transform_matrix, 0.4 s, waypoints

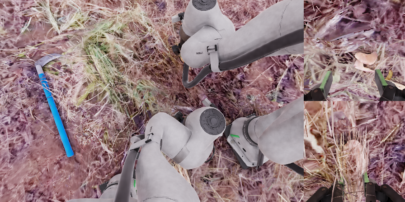R 441 -195 102, 0 0 -100, -9 -100 0, 35. L 134 -45 106, 3 3 -100, -94 -34 -4, 83. Camera 143 103 933, 18 -8 -98, -41 -91 0
right matrix: 0.996 -0.086 0.005 0.441 -0.086 -0.996 0.002 -0.195 0.004 -0.003 -1.000 0.102; gripper: 0.035
left matrix: 0.340 -0.940 0.031 0.134 -0.940 -0.339 0.029 -0.045 -0.017 -0.039 -0.999 0.106; gripper: 0.083

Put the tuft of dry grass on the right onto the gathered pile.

right matrix: 0.997 -0.080 -0.004 0.440 -0.080 -0.997 0.005 -0.194 -0.004 -0.005 -1.000 0.101; gripper: 0.014
left matrix: 0.652 -0.744 0.144 0.245 -0.758 -0.641 0.122 0.058 0.002 -0.188 -0.982 0.184; gripper: 0.084
